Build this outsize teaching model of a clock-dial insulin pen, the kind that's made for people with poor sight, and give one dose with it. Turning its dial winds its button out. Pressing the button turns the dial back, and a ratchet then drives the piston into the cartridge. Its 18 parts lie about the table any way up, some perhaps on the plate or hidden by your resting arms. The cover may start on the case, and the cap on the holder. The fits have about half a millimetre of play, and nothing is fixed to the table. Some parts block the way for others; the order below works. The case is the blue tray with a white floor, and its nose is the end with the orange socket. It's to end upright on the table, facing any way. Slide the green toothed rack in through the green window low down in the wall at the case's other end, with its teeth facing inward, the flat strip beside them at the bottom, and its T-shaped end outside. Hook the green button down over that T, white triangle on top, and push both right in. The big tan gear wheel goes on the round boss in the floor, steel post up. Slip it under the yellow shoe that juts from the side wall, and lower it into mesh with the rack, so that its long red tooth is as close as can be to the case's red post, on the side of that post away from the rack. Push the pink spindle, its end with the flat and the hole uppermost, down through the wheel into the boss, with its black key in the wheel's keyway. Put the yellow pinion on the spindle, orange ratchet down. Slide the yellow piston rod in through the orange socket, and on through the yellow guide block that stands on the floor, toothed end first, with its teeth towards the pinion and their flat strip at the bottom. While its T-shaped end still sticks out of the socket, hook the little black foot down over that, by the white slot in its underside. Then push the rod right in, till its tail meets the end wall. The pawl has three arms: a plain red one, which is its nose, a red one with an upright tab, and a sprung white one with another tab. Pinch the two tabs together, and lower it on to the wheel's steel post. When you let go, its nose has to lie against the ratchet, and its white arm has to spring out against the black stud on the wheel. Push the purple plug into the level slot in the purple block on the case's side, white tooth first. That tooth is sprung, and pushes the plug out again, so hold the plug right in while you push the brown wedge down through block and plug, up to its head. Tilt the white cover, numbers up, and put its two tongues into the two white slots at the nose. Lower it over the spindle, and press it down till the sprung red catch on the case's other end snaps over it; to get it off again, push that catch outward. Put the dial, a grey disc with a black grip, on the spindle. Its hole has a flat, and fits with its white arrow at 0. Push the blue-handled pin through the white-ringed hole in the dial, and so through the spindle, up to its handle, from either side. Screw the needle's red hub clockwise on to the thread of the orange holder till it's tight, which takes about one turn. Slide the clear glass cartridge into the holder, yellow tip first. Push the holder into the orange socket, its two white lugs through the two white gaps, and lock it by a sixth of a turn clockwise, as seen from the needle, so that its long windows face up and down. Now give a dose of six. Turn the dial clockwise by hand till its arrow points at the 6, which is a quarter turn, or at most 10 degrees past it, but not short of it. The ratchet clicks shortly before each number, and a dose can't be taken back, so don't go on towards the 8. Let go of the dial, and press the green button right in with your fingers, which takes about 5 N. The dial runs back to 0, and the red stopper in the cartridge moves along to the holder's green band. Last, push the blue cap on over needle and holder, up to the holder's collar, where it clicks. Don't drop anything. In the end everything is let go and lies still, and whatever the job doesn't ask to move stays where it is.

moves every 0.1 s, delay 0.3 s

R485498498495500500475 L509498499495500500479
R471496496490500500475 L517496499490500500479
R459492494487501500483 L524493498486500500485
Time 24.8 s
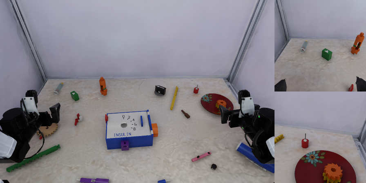C540 R599631386493513599599488508095 L404632387504514599600493497095

R460488496486503501474 L525488501486498499477
R465494498483507501474 L522494502482496499477
R469502496480508500483 L520503500479495500486
R469505494479509499481 L518506498478495500478
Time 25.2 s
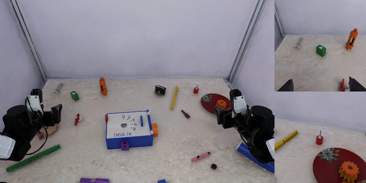C540 R588629384488519597598488515066 L410630386508521597600494494071

R469503493479509499482 L518504496479495501478
R470499493481509499488 L518501496480495500485
R469499492482508499500 L519498496481495500500
R469503492481508498500 L519497496481494500500
